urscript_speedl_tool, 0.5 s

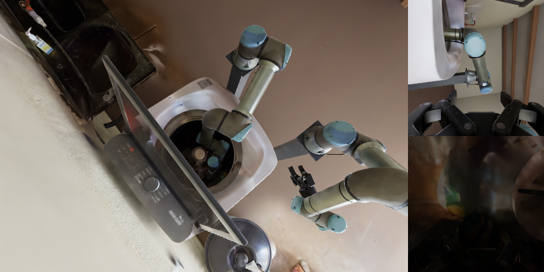R 138 1775 100, 25 97 -1, -73 19 65, 86. L 453 1140 57, -43 -5 90, 13 -99 1, 88. Camera 1806, 0 98 18, 100 0 0

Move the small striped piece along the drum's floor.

speedl(in_tool([0.000, 0.000, 0.000, 0.00, 0.00, 0.00]), a=5) # right
rq_move(192) # right
speedl(in_tool([0.000, 0.000, 0.000, 0.00, 0.00, 0.00]), a=5) # left
rq_move(0) # left
